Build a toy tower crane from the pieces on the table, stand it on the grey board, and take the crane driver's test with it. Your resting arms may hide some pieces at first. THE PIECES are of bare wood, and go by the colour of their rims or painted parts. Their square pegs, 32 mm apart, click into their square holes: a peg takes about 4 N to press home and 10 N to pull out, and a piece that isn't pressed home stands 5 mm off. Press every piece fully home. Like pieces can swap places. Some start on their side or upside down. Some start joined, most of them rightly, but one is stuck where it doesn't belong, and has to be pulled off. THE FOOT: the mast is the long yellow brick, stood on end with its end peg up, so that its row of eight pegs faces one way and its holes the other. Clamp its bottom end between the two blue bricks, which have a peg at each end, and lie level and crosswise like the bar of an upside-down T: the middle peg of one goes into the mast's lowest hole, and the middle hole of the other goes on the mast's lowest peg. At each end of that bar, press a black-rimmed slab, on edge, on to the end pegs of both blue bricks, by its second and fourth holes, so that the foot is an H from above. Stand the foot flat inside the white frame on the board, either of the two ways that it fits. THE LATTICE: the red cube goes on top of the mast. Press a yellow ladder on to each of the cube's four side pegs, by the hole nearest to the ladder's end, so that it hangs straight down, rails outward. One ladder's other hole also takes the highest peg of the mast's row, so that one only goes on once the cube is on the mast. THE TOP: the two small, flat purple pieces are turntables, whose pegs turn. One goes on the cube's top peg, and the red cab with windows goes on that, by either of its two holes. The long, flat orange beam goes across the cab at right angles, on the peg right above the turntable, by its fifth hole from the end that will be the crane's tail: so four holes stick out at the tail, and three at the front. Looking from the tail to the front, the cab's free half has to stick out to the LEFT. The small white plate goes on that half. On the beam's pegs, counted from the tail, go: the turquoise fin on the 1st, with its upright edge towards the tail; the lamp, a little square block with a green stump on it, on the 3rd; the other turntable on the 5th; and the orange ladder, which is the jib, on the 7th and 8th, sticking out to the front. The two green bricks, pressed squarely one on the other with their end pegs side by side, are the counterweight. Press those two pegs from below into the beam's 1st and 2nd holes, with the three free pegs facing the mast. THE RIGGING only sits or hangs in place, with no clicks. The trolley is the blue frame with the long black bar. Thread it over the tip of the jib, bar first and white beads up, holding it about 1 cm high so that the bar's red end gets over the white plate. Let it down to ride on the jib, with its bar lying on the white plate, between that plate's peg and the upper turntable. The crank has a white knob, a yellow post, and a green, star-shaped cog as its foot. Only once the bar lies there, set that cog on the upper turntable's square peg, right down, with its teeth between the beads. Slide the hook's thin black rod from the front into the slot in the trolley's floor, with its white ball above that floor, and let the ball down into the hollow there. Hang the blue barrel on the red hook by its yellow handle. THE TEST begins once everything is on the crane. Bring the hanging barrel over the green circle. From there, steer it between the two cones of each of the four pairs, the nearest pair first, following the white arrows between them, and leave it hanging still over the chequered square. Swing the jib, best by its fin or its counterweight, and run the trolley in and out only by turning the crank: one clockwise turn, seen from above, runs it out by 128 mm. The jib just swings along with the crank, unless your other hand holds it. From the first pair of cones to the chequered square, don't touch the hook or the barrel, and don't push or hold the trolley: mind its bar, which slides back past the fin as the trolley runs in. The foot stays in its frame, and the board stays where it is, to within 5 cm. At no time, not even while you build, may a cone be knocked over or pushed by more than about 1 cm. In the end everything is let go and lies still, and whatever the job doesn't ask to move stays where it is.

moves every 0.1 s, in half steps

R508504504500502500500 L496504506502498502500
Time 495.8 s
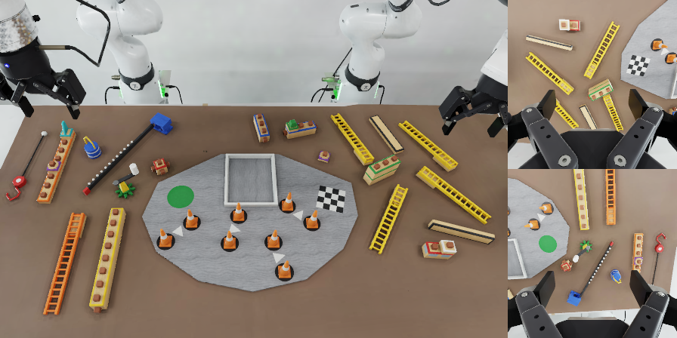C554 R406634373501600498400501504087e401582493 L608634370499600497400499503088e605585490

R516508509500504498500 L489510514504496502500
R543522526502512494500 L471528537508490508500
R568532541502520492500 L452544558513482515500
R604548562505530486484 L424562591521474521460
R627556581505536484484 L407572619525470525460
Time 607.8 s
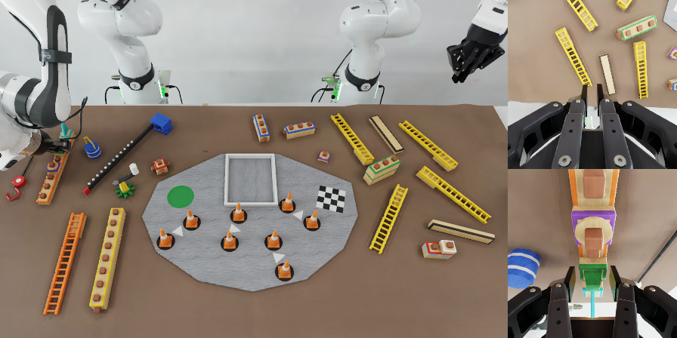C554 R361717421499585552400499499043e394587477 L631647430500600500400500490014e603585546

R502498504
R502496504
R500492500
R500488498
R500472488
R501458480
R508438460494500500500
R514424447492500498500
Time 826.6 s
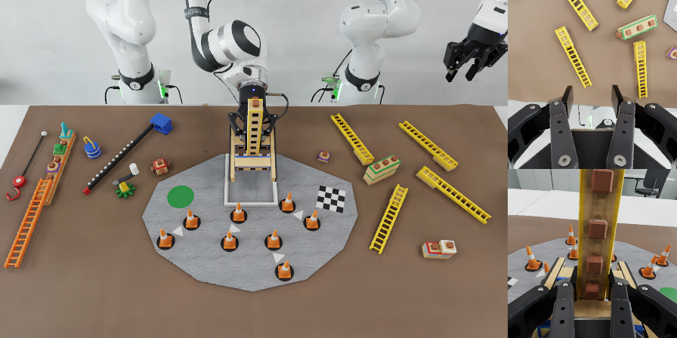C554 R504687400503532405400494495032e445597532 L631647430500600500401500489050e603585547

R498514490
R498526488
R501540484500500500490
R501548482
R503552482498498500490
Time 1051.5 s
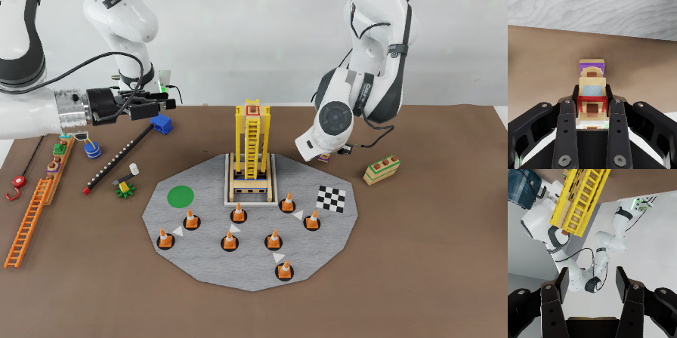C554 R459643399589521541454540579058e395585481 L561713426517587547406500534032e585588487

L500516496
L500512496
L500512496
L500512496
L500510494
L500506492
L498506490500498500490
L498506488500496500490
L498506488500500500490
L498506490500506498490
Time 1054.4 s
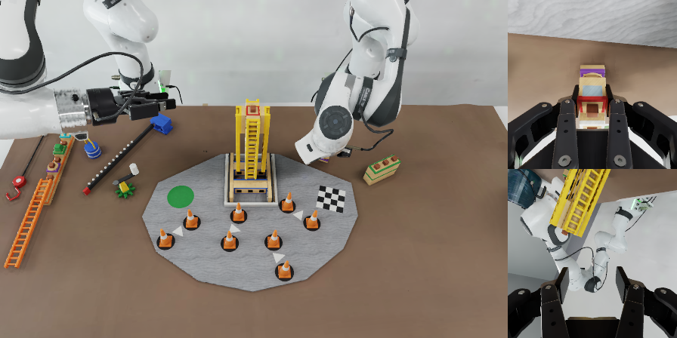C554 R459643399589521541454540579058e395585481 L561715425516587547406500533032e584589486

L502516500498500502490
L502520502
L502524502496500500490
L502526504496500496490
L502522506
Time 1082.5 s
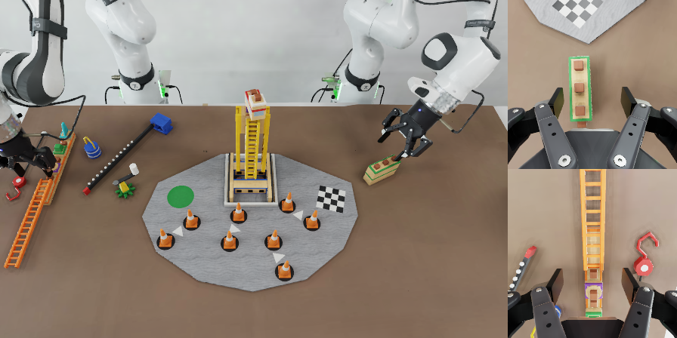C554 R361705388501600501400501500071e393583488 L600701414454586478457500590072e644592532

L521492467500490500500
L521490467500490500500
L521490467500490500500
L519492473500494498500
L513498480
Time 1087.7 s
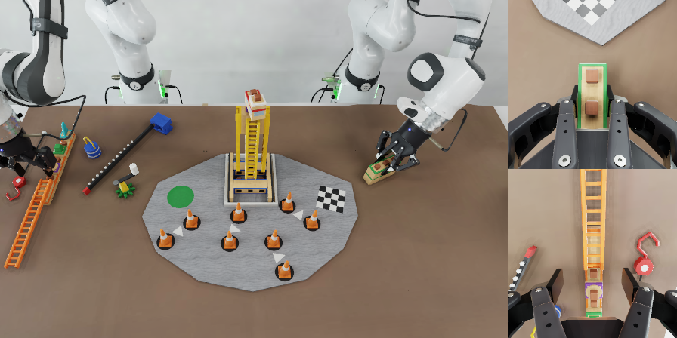C554 R361705388500600501400500500071e394583489 L597713406457587476453501588033e640588515

L498494500
L498494500
L498496500
L498496500
L498496502
L498496502
L498496502
L498496502
L498496502
L498496502
L498496502
L496496502
L496496502500500502467
L496498502500500502467
L496498502500500502468
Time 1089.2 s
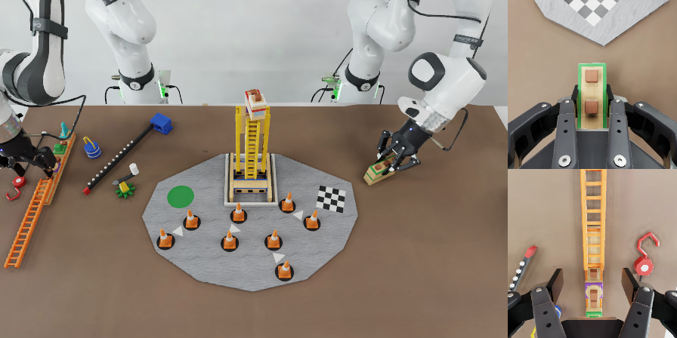C554 R361705388500600501400500500071e394583489 L597712406456587475452501588032e641589515

L496500504
L496500504
L496500504
hold
hold
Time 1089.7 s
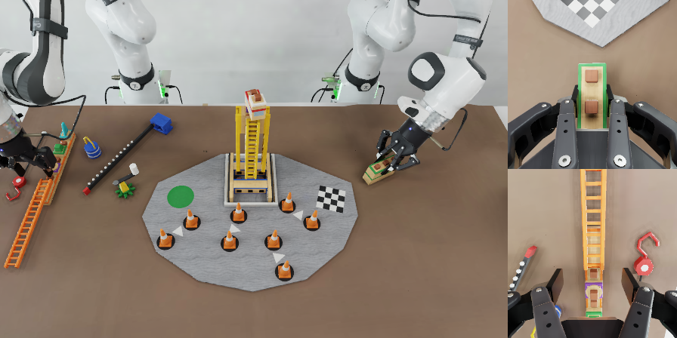C554 R361705388500600501400500500071e394583489 L597712406456586476453501588032e641589516

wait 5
R500508500 L500496500
R500514500 L500492500
R498534500 L500476500
R498550500 L500462502
R496560496 L490448508500502492490
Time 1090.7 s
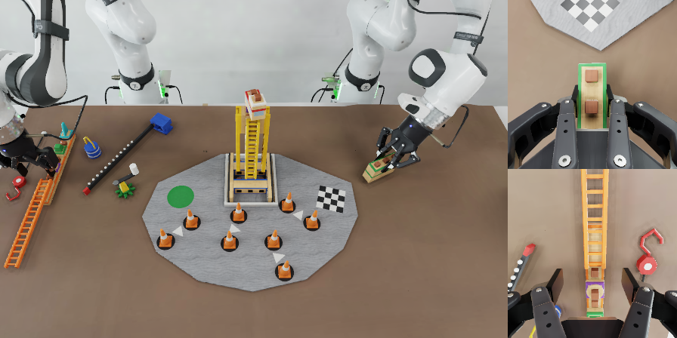C554 R362707390501600501400501500071e393583488 L596708407456586475452500588032e639588519

R496564490 L481440513501504484490
R495562486 L451452534505508462490
R493560484 L426470553508510446490
R493556484 L391496578513514424490
R493556484 L372516591515516411490
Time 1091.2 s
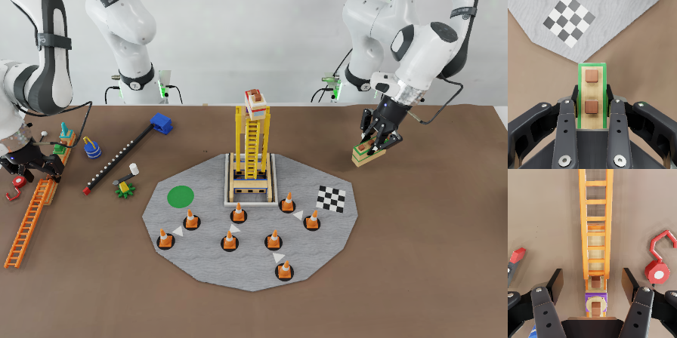C554 R362715390501600501400501500071e391585485 L581697415478595480458509590032e628584528

R493552484 L364530597520518401490
R495548484 L360538593524520395490
R495540484 L355538580528520395490
R495532484 L345538566530520395490
R497524484498498504472 L336540560534520397490
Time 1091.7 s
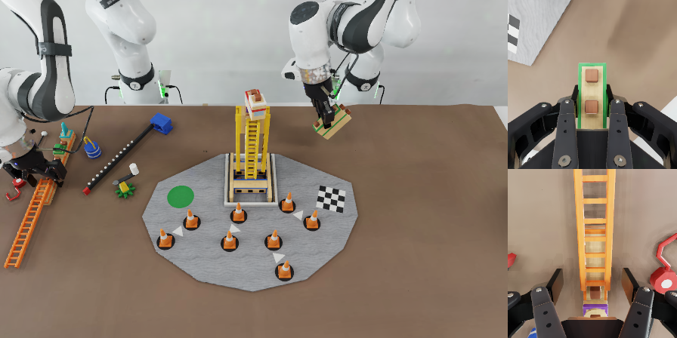C554 R362720390501600502400501500070e389586482 L555697438537593493477516596032e605581520

R497520486496498504472 L328546557538518395490
R497518486496498502467 L334558550538516403490
R497518486498498502482 L344570542536512409490
R494516488498498502490 L377586523527508427490
R496516488498500502495 L405596512520506441490
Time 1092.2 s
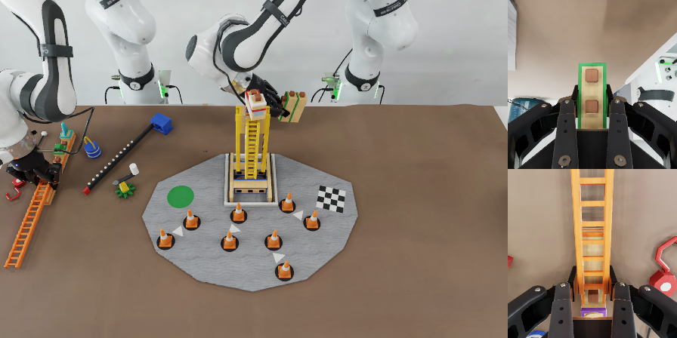C554 R361721389500600500400500500035e388586482 L529701452578563506490503599032e567594493

R498512490500500500492 L442596498512504460490e371626423
R500508492 L468588491507504474490e414596447
R500508492 L486568489503504484490
R500508492 L496552490500504488490
R500508492 L500538492500504490490
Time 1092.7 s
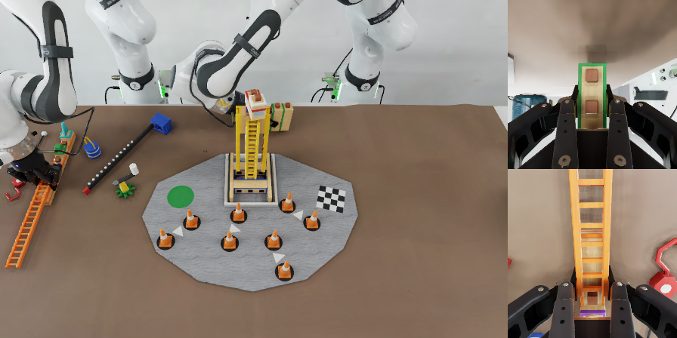C554 R361721389499600500400499500032e388586481 L523712452584554509490500599032e554606485

R500508492 L502532494498506490490
R500508492 L502532496498506490490
R500508492 L502532498500506490490
R500508492 L504534498500506490490
R500508492 L504534498500506490490
R500508492 L502532498500506490490
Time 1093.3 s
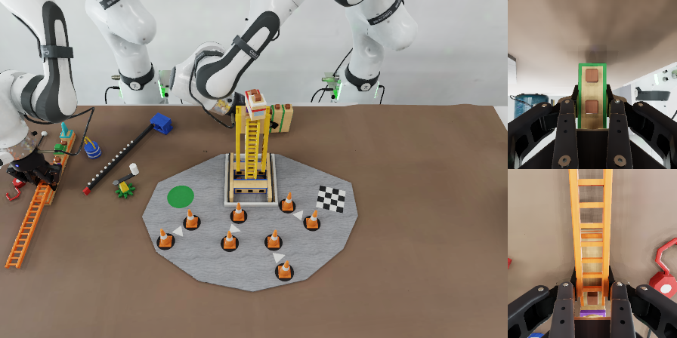C554 R361721389499600500400499500032e388586481 L524713451584553507491500600032e553607484

R500508492 L500526500500504492490
R500508492 L498516500
R500508492 L498504500
R500508492
R500508492
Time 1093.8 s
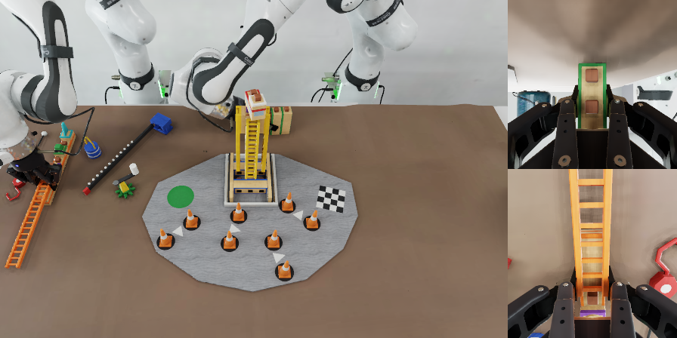C554 R361721389499600500400499500032e388586481 L524715452587550506492500600032e551610483

R500508492
R500508492500500498468
R500508492
R500508492
R500508492
R500508492
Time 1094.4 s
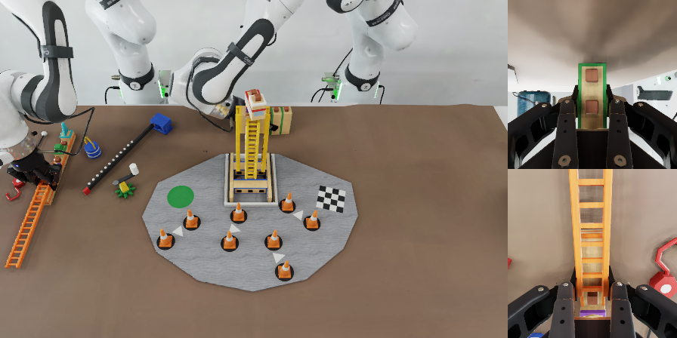C554 R361721389499600500400499500032e388586481 L524715452587550506493500600032e551610483

R500508492
R500508492
R500508492
R500508492
R500508492
R500508492
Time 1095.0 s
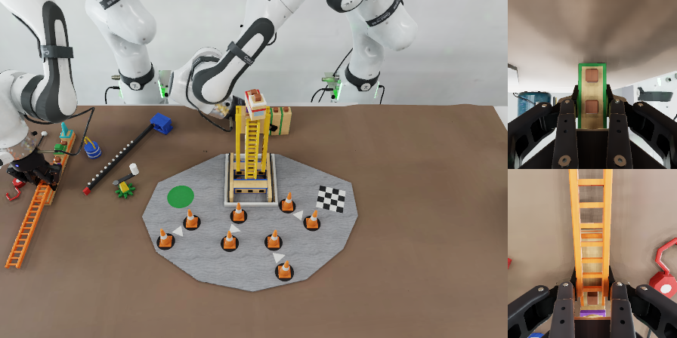C554 R361721389499600500400499500032e388586481 L523715451586551506493501600032e551610483

R500508492 L502502502
R500508492 L502502502
R500508492 L502502502
R500508492 L502502502
R500508492 L502502502
R500508492 L502502502
R500508492 L502502502500500500519
R500508492 L502502502502500500519
R500508492 L502502502502498500519
R500508492 L504500504502498498513
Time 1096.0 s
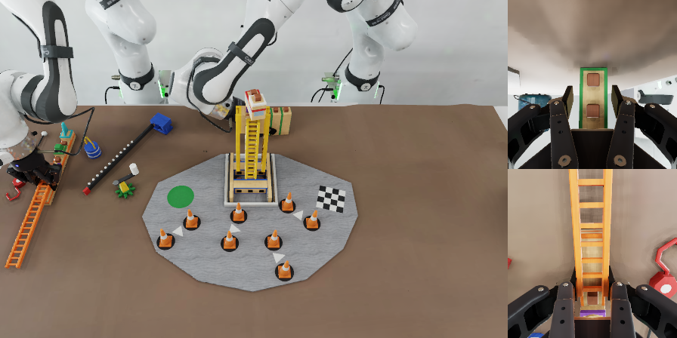C554 R361721389499600500400499500032e388586481 L523717451585552506493501600050e551610483

R500504492 L508492506
R500500492 L504492506
R500484492 L500490506
R500466492 L496486506
R508438496 L482480505
R518412505500502498490 L466472503
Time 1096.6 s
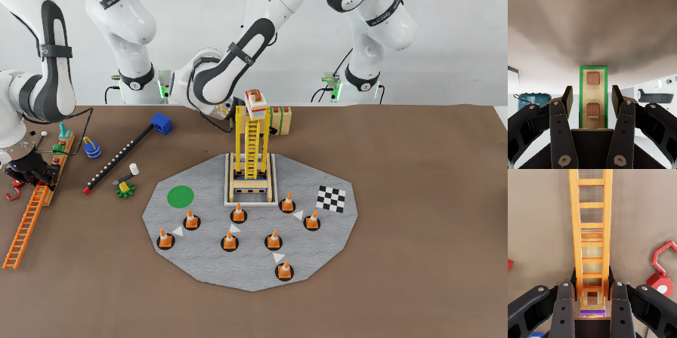C554 R361719388499600500400499500032e389586482 L523716451586551506493501600051e551610484

R543382520500506498490 L444458504500498502500
R569360537500510498490 L428452505502498506500
R598342554500516498490 L415440513501498522461
R617338569500520500490 L409430521501496534461
R633352581498528500490 L407410532498496554461
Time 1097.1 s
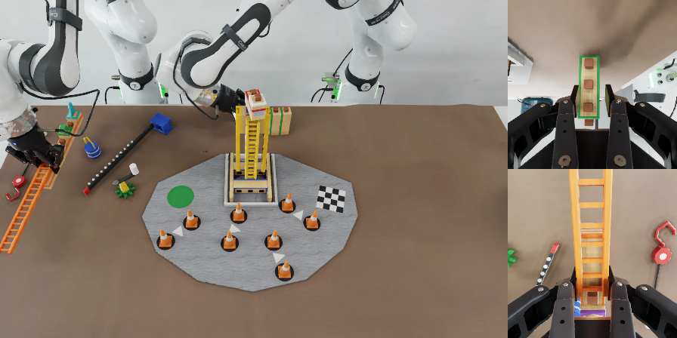C554 R373698390500600501400500508032e400582495 L510707452579561505493501600027e552607487

R641370591498534500490 L404392538495496572477
R650406602498546500490 L416380543493496584492
R656434606500556500490 L436376546493496588500
R662464610500566500490 L489390536493498580500
R664480610500572500490 L531408527493498570500
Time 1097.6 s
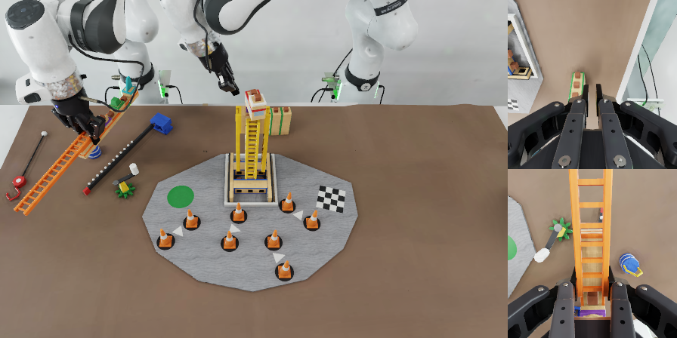C554 R403683403501600501409501541032e415582517 L492686458538593502491501600011e572590499

R664488610500576502490 L594436514494498552500
R660492610500576502490 L636456501496496542500
R656492608498578502490 L668470492497496534500
R654492606498578502490 L683474487497498530500
R650494604498578504490 L687474489497498528500
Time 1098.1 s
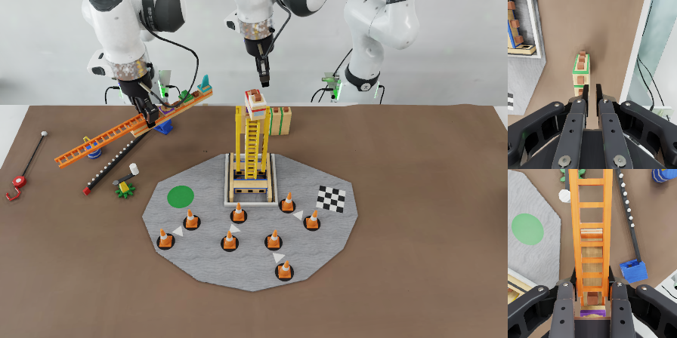C554 R437683420502600502440500580032e426589536 L516677456515599501490500600011e602581520

R648496602498576504490 L680472493495498528500
R648498600498570504490 L656474498495498526500
R648496596498564502490 L634476499495498526500
R645498590498552502490 L590482503495500520500e574538593
R641502583498544502490 L556486504495500514500e545530568
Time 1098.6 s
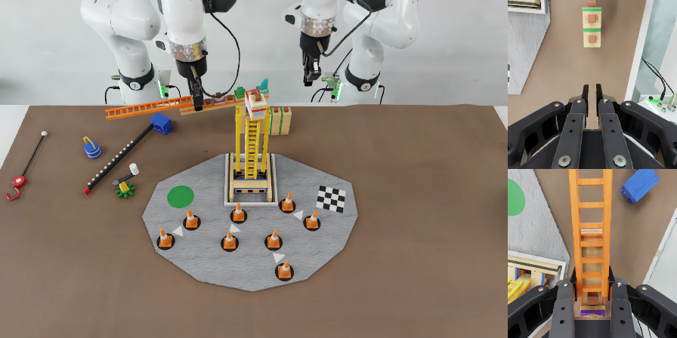C554 R468682437502600501477500597032e432598550 L544673453502600501490500599011e624585538

R615516568500532502490e530546545 L526490503496500508500
R594530556500524502490e529538531 L506494502498498506500
R557544536502516502490 L498494500
R531552521500512500490 L496494498
R510548506500508500490 L496492498
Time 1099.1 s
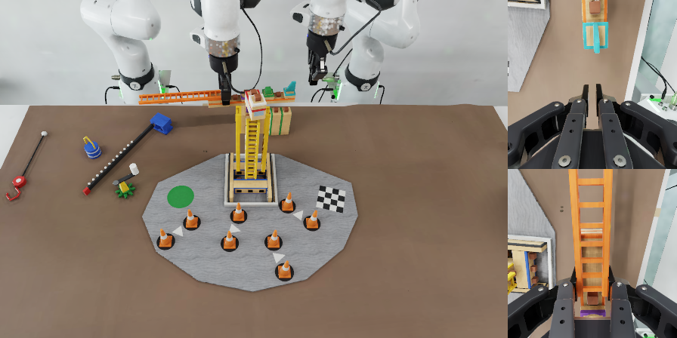C554 R484687446501600501489500599032e434602554 L546673454500600500490500599011e626587542

R498546498 L496492498
R492538494 L498494498
R490530494 L500494498
R492524494 L500494500
R492520496 L500494502
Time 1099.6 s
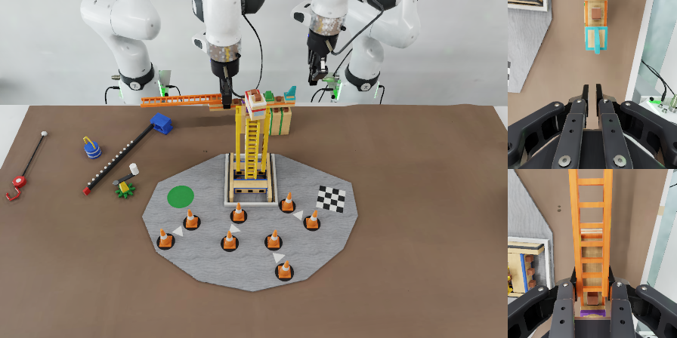C554 R484691446501600500490500599032e435602554 L546673453499600500489500599011e626587542

R494518496 L498496502
R494518496
R494518496
R492514496
R492508496
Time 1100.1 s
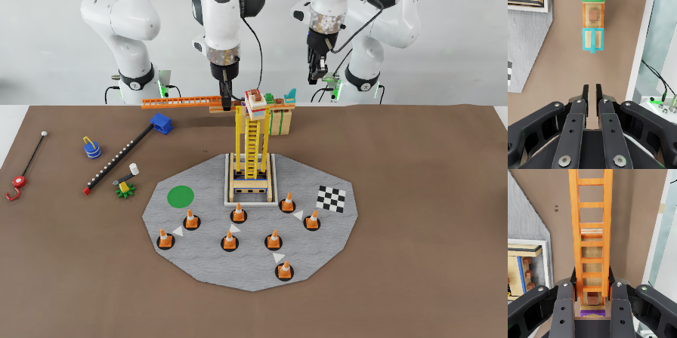C554 R484693446501600502492498600032e436603554 L546672454499600499489501599011e626587543

R494502496
R494498498
R496498500
R496498500
hold
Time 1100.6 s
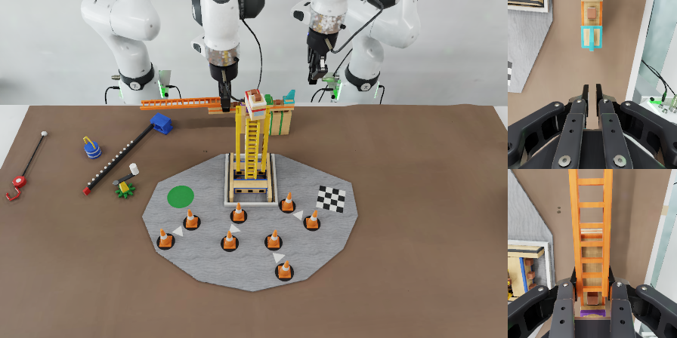C554 R484693445501600500491500600032e437604554 L546672454499600499489501599011e626587543

hold
hold
R500500504
R502500504
R502500504
R502500504
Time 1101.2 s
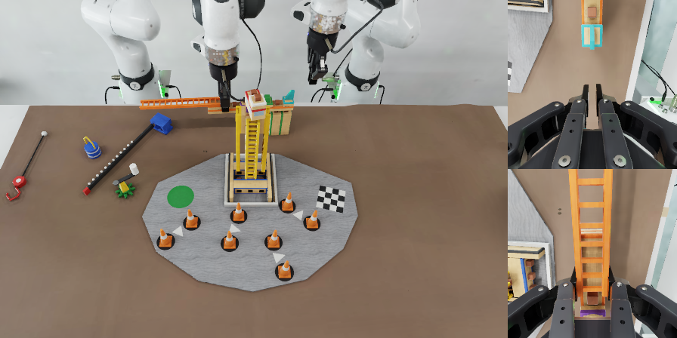C554 R483693446501600500491500600032e437605555 L546672454499600499489501599011e626587543

hold
hold
hold
hold
R502500502
R500502502
hold
R500506502
R500506502
R500506502
R500504502
R500504502
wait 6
R502502500
R502504500
R502506500
R502508498
R500508498
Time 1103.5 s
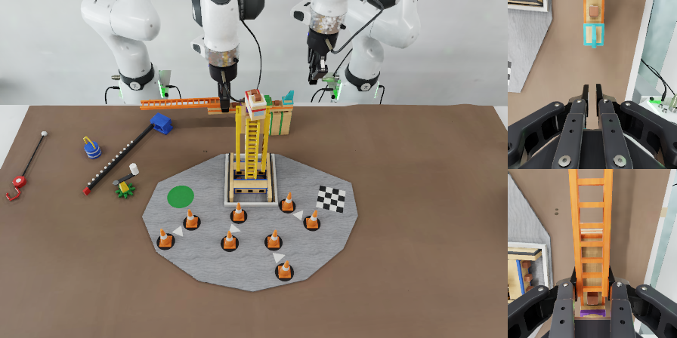C554 R483694446501600501491500600032e437605555 L546672454499600499489500599011e626587543

R500508498
R500508498
R500510498
R500510498
R500512498
R500510500
R500510500
R500508500
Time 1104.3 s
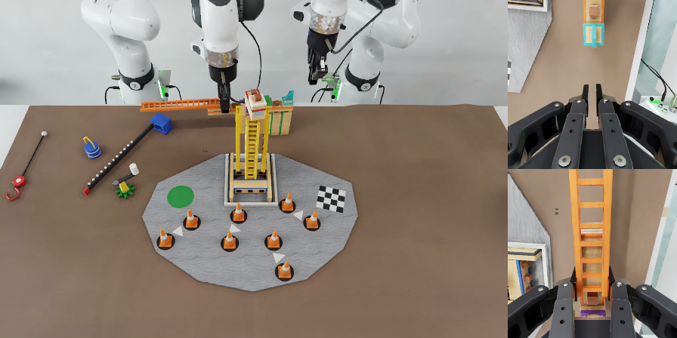C554 R483695446501600500491500600032e437605555 L546672454499600500489500599011e626587543

R500508500
R502508500
R502504500
hold
hold
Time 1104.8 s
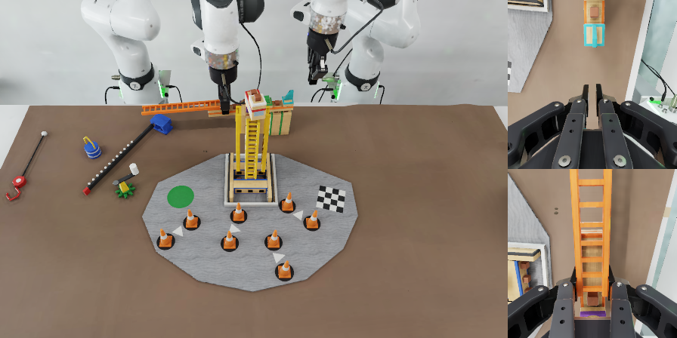C554 R483696446501600500491500600032e437604555 L546672454499600500489500599011e626587543

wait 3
R498494498
R498488496500500504490
R498486494
R496482494500500508490
R496480492502498510490
R494480492502498510490
R494482492502500510490
R494486492502502508490
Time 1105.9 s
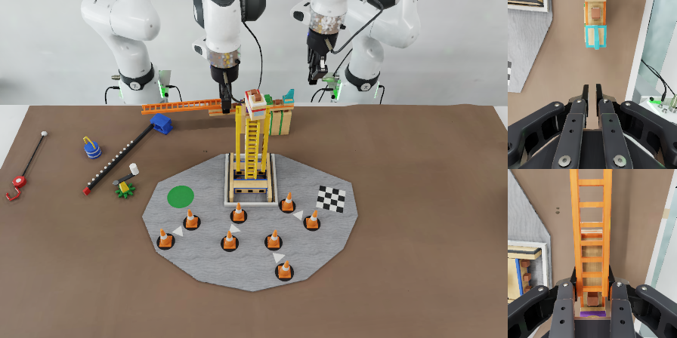C554 R484695446500600500489500599032e437604554 L546672454499600500489500599011e626587543

R494488492502502508490
R494490492502502506490
R494490494502502506490
R496490494
R498494496
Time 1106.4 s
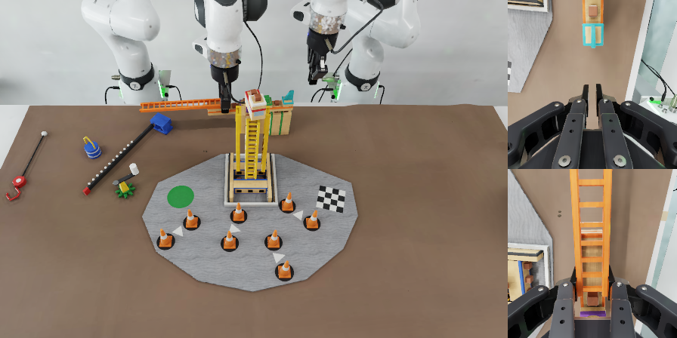C554 R483694445497600501490499599032e438604554 L546672454499600500489500599011e626587543

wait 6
R498500502
R498502504
R498504504
R498506504
R498508504
R498508504
R496508502
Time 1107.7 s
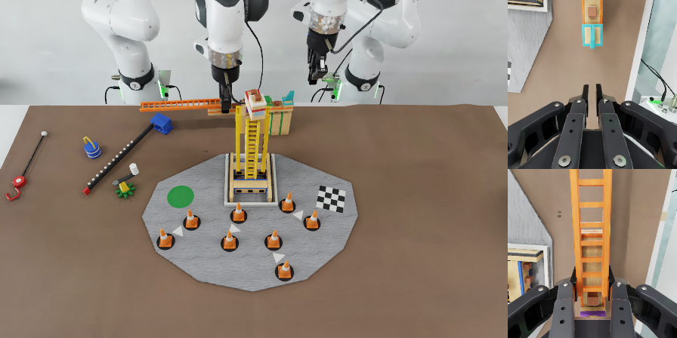C554 R483694445496600501490498599032e439604553 L546672454499600500489500599011e626587543

R496508502
R496508500
R496508500
R496508500
R496508500
R496508500
R496508500
R498506500
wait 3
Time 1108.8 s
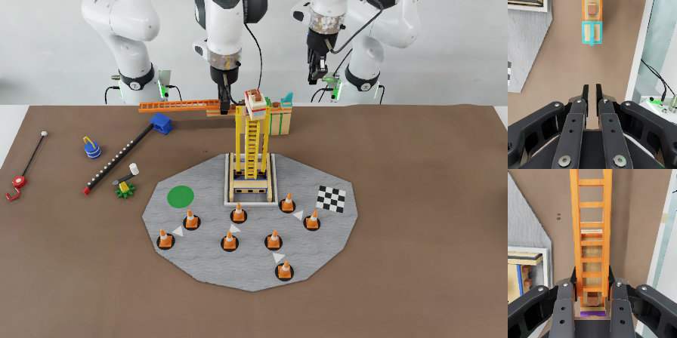C554 R482695445496600501490498599032e439604553 L546672454499600500489500599011e626587543

hold
R504500502
R504500502
hold
hold
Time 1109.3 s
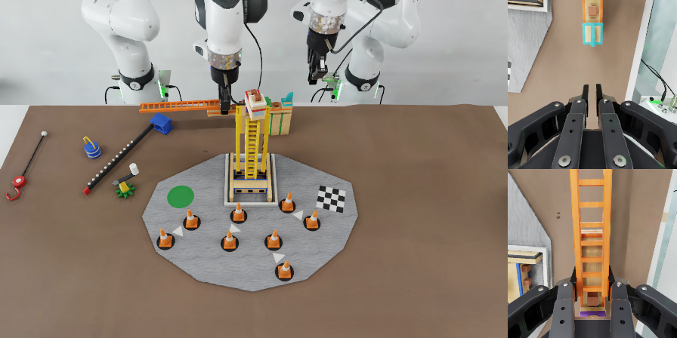C554 R483695445496600501490499599032e439604553 L546672454499600500489500599011e625587542

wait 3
R492494496 L492502500
R484490491 L482504499
R455474478 L454510494
R429460465 L426516491
R390440450 L402528486
